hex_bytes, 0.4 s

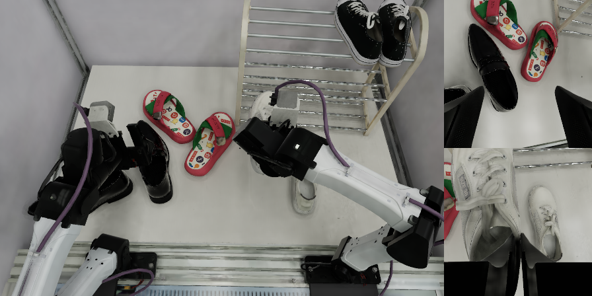R 150 706 434, 23 54 81, 97 -12 -20, 5. L -216 691 411, 20 44 88, 96 -27 -9, 87. Camera 975, 0 86 50, 100 0 0

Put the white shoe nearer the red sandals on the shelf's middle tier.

80F7FE7FE800801807FFF800800800800800800000
